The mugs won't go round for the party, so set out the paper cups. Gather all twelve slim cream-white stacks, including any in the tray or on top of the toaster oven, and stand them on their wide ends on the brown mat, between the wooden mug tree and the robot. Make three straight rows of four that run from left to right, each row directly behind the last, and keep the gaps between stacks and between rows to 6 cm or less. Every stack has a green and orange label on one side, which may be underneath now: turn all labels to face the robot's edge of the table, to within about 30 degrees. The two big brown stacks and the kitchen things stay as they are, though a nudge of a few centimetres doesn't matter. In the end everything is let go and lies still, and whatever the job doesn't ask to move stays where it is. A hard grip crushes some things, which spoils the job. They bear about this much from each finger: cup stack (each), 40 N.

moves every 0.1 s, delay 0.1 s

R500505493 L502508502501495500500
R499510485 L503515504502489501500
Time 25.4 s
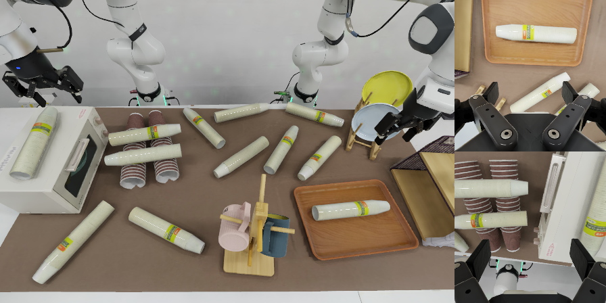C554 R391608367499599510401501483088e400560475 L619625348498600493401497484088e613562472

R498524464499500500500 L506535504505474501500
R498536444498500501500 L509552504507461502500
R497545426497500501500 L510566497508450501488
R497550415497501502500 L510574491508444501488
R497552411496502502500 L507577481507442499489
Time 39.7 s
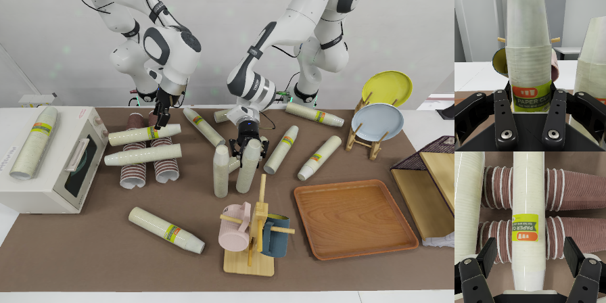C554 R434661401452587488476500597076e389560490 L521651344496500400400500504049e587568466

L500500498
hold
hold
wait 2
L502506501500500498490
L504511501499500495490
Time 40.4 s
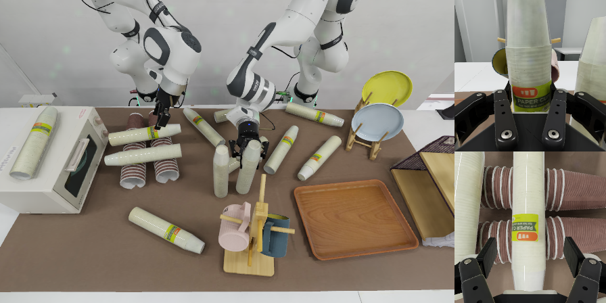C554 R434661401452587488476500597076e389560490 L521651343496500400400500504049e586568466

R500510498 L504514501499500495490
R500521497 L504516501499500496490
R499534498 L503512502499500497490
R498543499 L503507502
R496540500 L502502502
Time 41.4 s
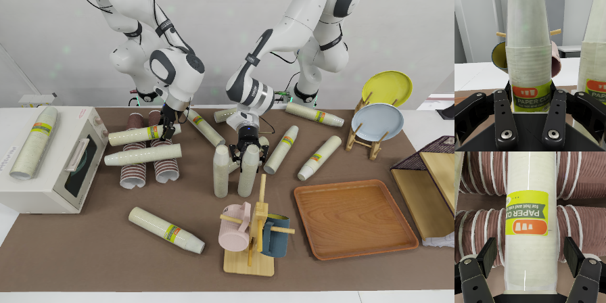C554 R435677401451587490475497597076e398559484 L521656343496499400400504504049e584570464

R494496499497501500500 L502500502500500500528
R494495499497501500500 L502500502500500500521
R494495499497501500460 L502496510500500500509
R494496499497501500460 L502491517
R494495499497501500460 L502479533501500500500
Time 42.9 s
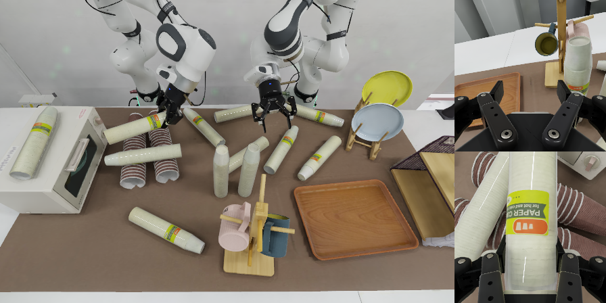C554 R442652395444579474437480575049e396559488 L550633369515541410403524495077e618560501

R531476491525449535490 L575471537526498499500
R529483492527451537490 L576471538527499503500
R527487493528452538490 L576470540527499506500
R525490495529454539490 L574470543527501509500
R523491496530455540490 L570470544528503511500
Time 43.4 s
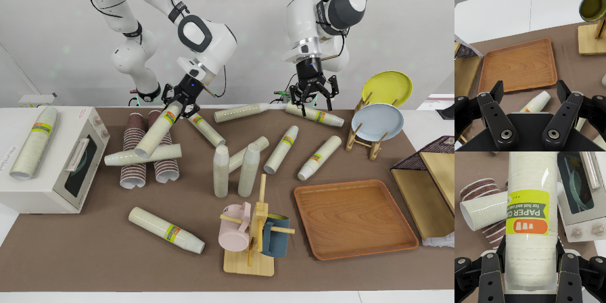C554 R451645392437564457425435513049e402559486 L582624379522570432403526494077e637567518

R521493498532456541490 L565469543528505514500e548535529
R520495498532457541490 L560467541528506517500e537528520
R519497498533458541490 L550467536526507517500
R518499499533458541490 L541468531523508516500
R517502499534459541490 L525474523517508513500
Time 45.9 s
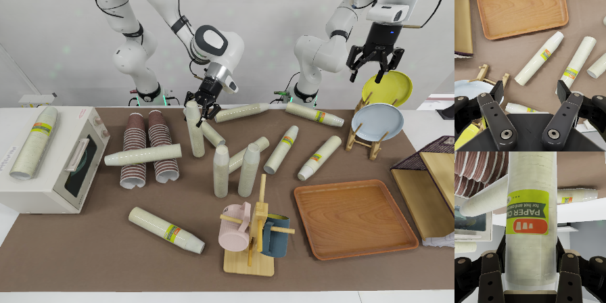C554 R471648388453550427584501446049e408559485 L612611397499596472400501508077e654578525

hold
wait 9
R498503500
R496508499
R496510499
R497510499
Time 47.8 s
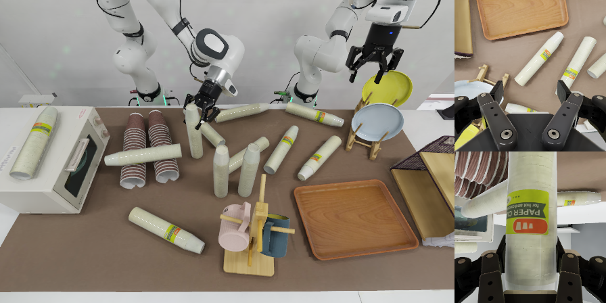C554 R470651387451550428584503446049e409559484 L611612397499596471400502509077e653577524

R499503500499500497528 L450533487505509488500
R499503500499500498528 L435542481508513483500
R498502500499499498522 L427548476510515480500
R502498506499499499510 L425549473512516479500
R506493512 L427548472513516479500e429456426
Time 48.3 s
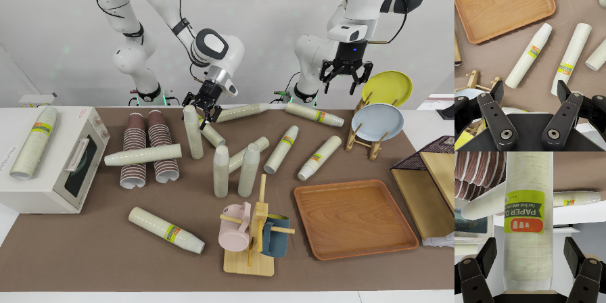C554 R470651387452550428584501445076e409559485 L590626396509597477404514525077e646570514

R513481525500499499500 L428545472514516482500e422463427
R521471536 L428543473515516484500
R520451537504502490500 L426544475517518488500
R516435534508505482500 L425546476518518491500
R501431519512508474500 L424549478518519494500
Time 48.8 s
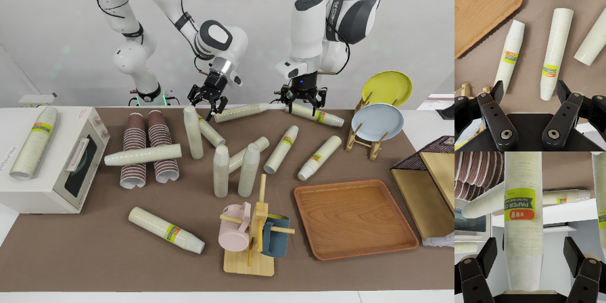C554 R478643395457553428584494445076e404559487 L565644392522597490414524546077e623561493

R486433507516510470500 L424551478518519496500
R469447497518513468500 L424555478518519498500
R459461490520515467500 L425558478517519499500
R450476485519519467500 L425561476516518501500
R445486484519522468500 L425563476516518502500
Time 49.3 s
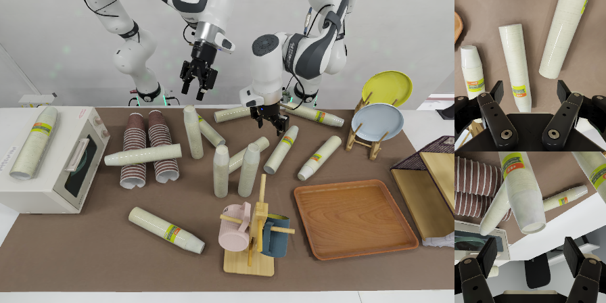C554 R470624394470577444567475430076e388560492 L542662389521598505425513565077e600562477

R438494484518526470500 L435554477513516501500
R433499484516529472500 L444546478510514501500
R427502485513533473500 L460531482507510500500
R424505486511536474500 L472519486506508500500
R422507489507539476500 L483508491504506500500
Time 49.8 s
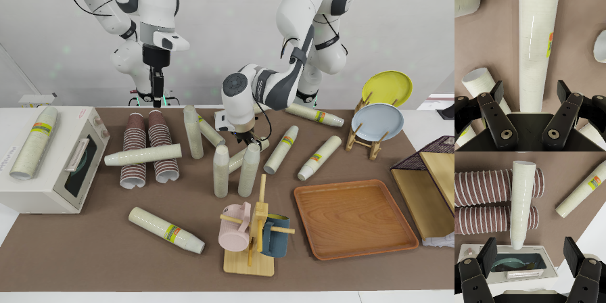C554 R443623384484593468525472407076e375563497 L524679383520597514434503575077e580571465

R420508491505540477500 L489503495504505500500
R419509494502542478500 L491501499504504500500
R419510496499542478500 L491502501504504500500
R419509498496543477500 L491503502504504499500
R419507500494543477500 L492504502503504499500
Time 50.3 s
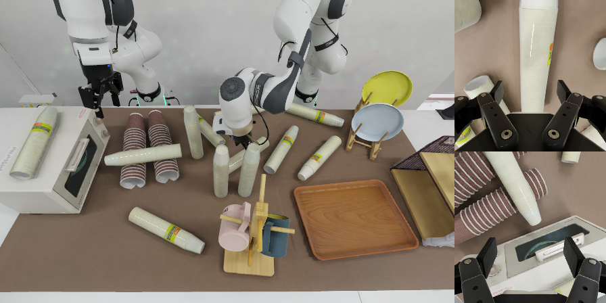C554 R404626376493597475461474412076e370566506 L522680382519597515436501577077e577574462

R419505503492543476500 L492504500503503499500
R419504504490544476500 L494504498
R421503505488544475500 L497504498
R422503506486544474500 L499502498
R433505507487539474500
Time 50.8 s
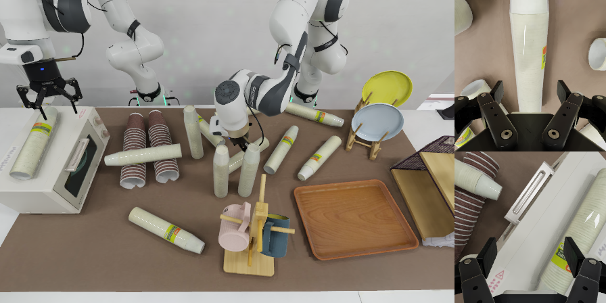C554 R367628374499593464414481453076e369570518 L520681382521596517438500578077e575575461

R442506507487535476500 L502498500
R463505506490525480500 L502497501
R479504504492518484500 L502497501
R496501503495509489500 L502498502
R506498502497504492500 L502498502
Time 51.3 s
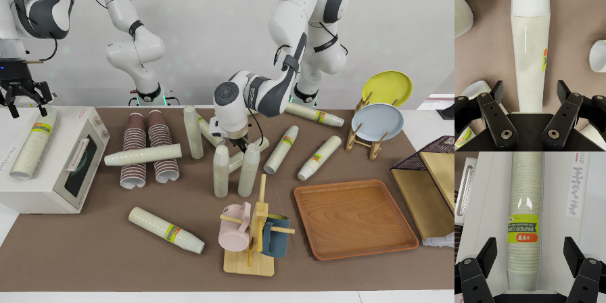C554 R347631376502588452401495487076e370572524 L520681381521596517438500578077e575576461

R510497502498501494500 L501498502
R511496502498500495500 L501498502
R510496502498500495500 L501498502
R510496502498500496500 L501498502
R509496503499500497500 L501498502
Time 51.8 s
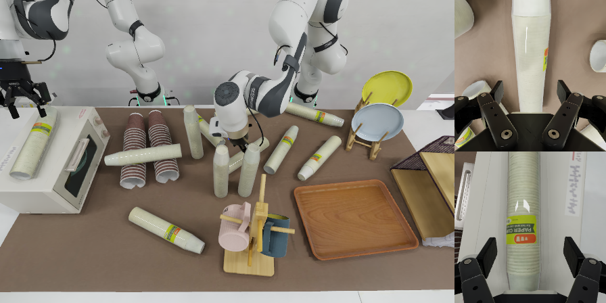C554 R348631376503587451401498489076e370572524 L520681381521596517438500578077e575576461

R507497503 L501499502
R504497503 L501500502
R501499502 L501501502
R499500502 L501501502
L501501502
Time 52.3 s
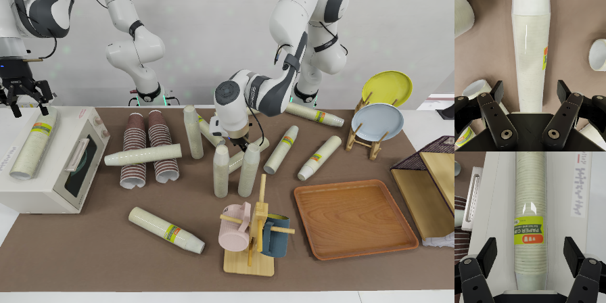C554 R350630376506586450401500488076e370573526 L520681382520596517438500578077e575576461

hold
hold
hold
hold
hold
hold
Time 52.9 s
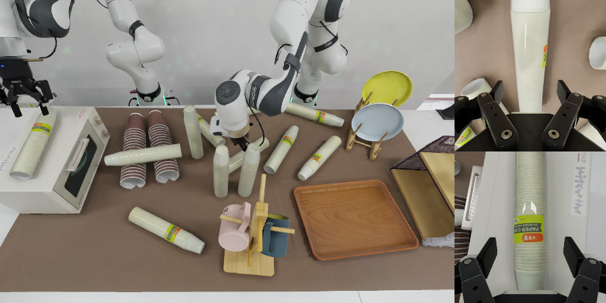C554 R350630376506587450401500488076e370573526 L520681382520596517438499578077e575575461

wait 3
L500512498
L500523498
L500536499
L499544499
L497543498
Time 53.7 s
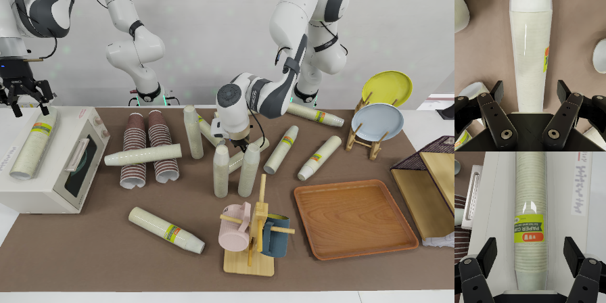C554 R350630377506587450401500488076e370573526 L521687382520597516437500578077e575576461

L496539497
L495527496
L494517496
L494509496
L494504496
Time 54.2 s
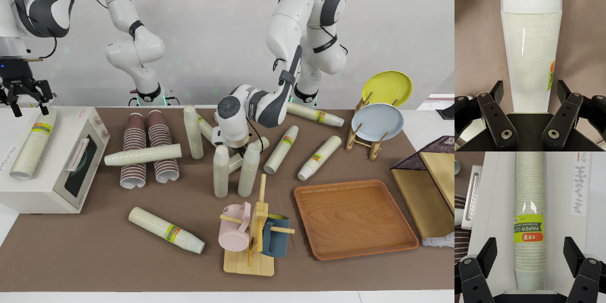C554 R350630376506587450401500489076e370573526 L521695383520597516437500578077e572578459

L495503496
L496502495
L497502495500500500460
L497502495500500500460
L497502495500500500460
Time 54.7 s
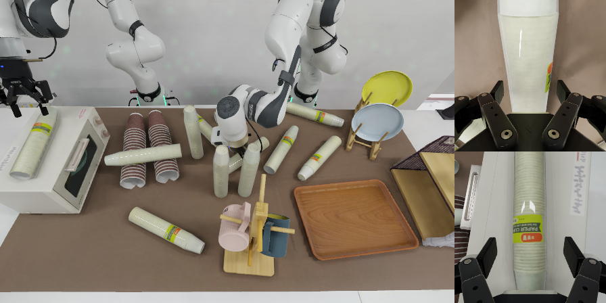C554 R350630376505587451401499489076e370573525 L520695383520597516438500578060e572578459

L498502496500500500460
L498498496500500500460
L499494497500500500460
L499483498501500500460
L501474500
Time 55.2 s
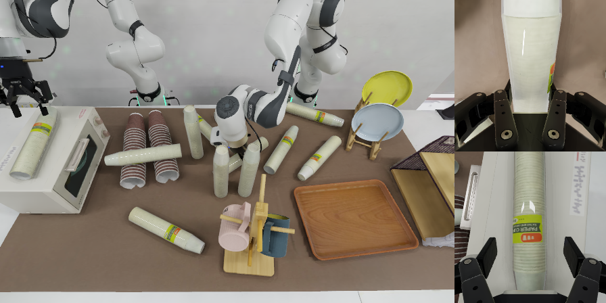C554 R350630376505587451401499489076e370573525 L520695382520597515438500578049e573578459

L510462512505504504490
L519453523509507509490
L531443533514513519490
L541435539518517526490
L546434533517519533490
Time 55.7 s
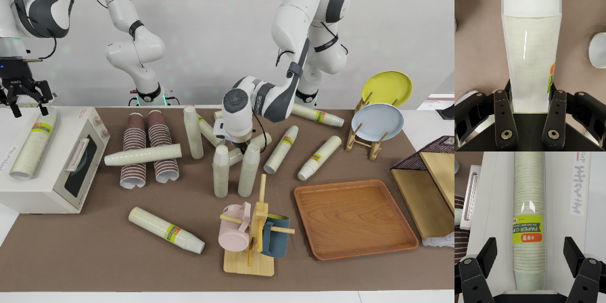C554 R350630376505587451401499489076e370573525 L523682385509596525448483584049e579574461

L547435526516520536490
L542441511512520539490
L536446499509519540490
L529452483505518542490
L524455471502517543490
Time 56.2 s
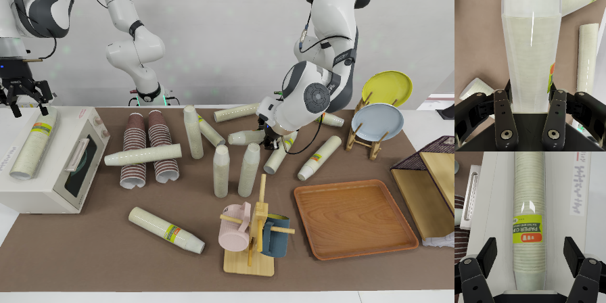C554 R350630376505587451401499489076e370573525 L537661384470586542488453587049e595567462

L518458458498516544490
L515463446496515544490
L510473439493514544490
L507482435491513544490
L501501441489512543490
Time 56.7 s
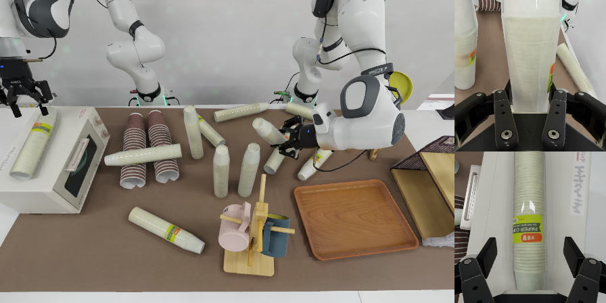C554 R350630376505587451401500489076e370573525 L543647366433559544528466589049e600574450

L497514449488511542490
L492528465489509536490e514551445
L490534479491507530490e513545456
L490526490494505521490
L492514497497504515490
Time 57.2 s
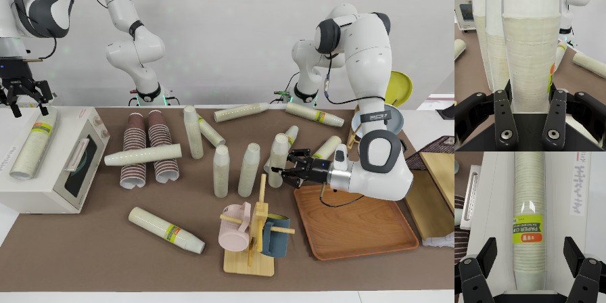C554 R350630376505587451401500489076e370573525 L541659351416531544545496589049e602589431

L495500501499503508490
L497491503500503504490
L499488504500502502490
L500488505
L500490506
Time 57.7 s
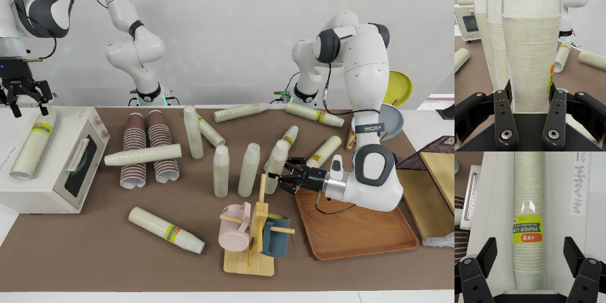C554 R350630376505587451401500489076e370573525 L540661349415528544546501589049e603594427

L500491507502502502490
L500492506
L500494504
L500496502
L500497501
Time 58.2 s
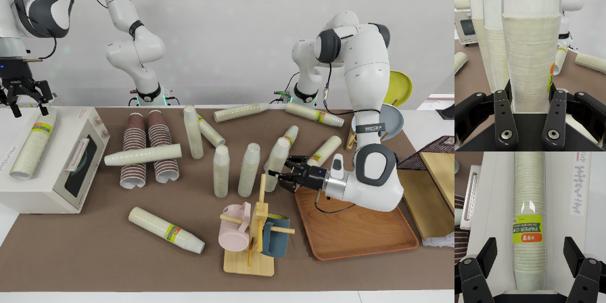C554 R350630376505587451401500489076e370573525 L540659351415526546548501588049e603594427

L500498501
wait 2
R501512499 L503506499
R501523499 L506513498
R500536499 L506518498
R499546498 L504522499
R498545498 L502522499
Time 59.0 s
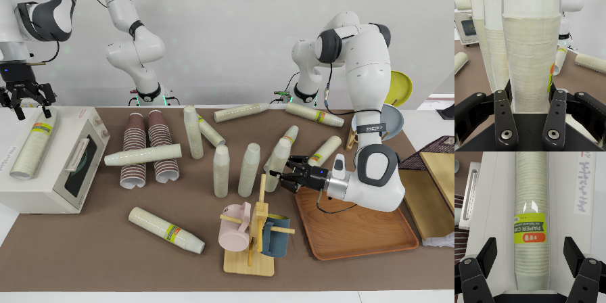C554 R351635376506587450401501489076e370573525 L541660350415525545547500588049e604594427

R497541498 L500519500
R496528498500498503500 L500515499
R495518498500498504500 L500512499
R494509498500497504500 L500511499
R494505498500497504500 L500511499
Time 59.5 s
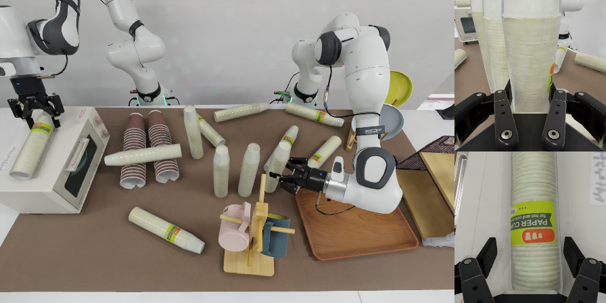C554 R351645376508586450401503491076e370572523 L542662351415525546547499588049e604595426

R494504498500497504500 L500511499498500499528
R494503498500497504500 L500509498499500499528
R494503498500497504460 L500506498499500499528
R494503498500497504460 L500503499499500499521
R494503498500497504460 L506496496499500499509
